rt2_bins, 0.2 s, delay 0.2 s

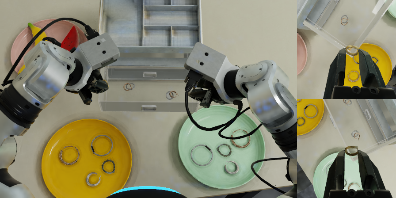R 321 -82 197, 27 55 -79, 90 -43 0, 18. L 336 99 188, 23 -40 -89, -85 -53 1, 19. Camera -1 -2 874, 41 1 -91, 2 -100 0

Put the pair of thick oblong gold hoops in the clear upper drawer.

0 138 137 104 123 131 128 234 139 116 105 130 130 140 235
